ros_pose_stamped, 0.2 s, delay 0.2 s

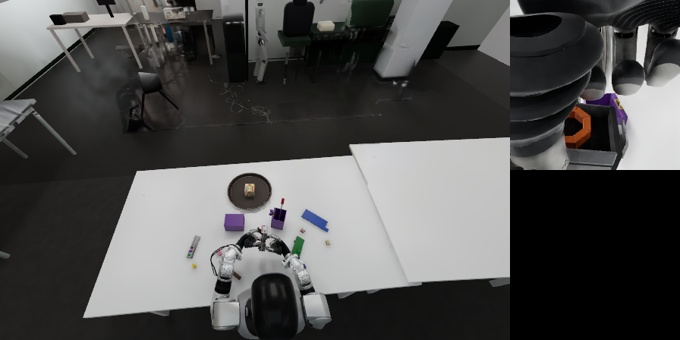R 272 -12 108, 11 99 6, -96 9 26, 39, tips -8 -76 133, -9 -128 132, 4 -79 86, 19 -84 84, 33 -87 74. L 283 9 144, -12 -99 -6, 97 -11 -21, 39, tips -13 71 136, -15 124 135, -1 79 85, 14 83 83, 28 83 77. Camera -73 42 1062, 64 -2 -77, -6 -100 -2
right_pose: {position: {x: 0.2725, y: -0.0121, z: 0.1081}, orientation: {x: -0.384, y: 0.567, z: 0.554, w: 0.473}}
right_gripper: {position: 0.0388}
right_thumb: {thumb_x: -0.0083, thumb_y: -0.0758, thumb_z: 0.1325}
right_index: {index_x: -0.0092, index_y: -0.1277, index_z: 0.1318}
right_middle: {middle_x: 0.0038, middle_y: -0.0794, middle_z: 0.0859}
right_ring: {ring_x: 0.0186, ring_y: -0.0836, ring_z: 0.0838}
right_little: {little_x: 0.0333, little_y: -0.0874, little_z: 0.0737}
left_pose: {position: {x: 0.2826, y: 0.0086, z: 0.1437}, orientation: {x: 0.494, y: 0.537, z: -0.557, w: 0.397}}
left_gripper: {position: 0.0392}
left_thumb: {thumb_x: -0.0135, thumb_y: 0.0714, thumb_z: 0.1361}
left_index: {index_x: -0.0152, index_y: 0.1238, index_z: 0.1348}
left_middle: {middle_x: -0.0010, middle_y: 0.0792, middle_z: 0.0851}
left_ring: {ring_x: 0.0139, ring_y: 0.0826, ring_z: 0.0832}
left_little: {little_x: 0.0283, little_y: 0.0828, little_z: 0.0767}

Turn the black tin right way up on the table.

right_pose: {position: {x: 0.2712, y: -0.0254, z: 0.1073}, orientation: {x: -0.384, y: 0.567, z: 0.554, w: 0.473}}
right_gripper: {position: 0.0554}
right_thumb: {thumb_x: -0.0099, thumb_y: -0.0712, thumb_z: 0.1336}
right_index: {index_x: -0.0107, index_y: -0.1348, index_z: 0.1316}
right_middle: {middle_x: 0.0038, middle_y: -0.0794, middle_z: 0.0860}
right_ring: {ring_x: 0.0186, ring_y: -0.0836, ring_z: 0.0839}
left_pose: {position: {x: 0.2822, y: 0.0081, z: 0.1435}, orientation: {x: 0.493, y: 0.537, z: -0.557, w: 0.397}}
left_gripper: {position: 0.0000}
left_thumb: {thumb_x: -0.0136, thumb_y: 0.0712, thumb_z: 0.1361}
left_index: {index_x: -0.0151, index_y: 0.1236, index_z: 0.1348}
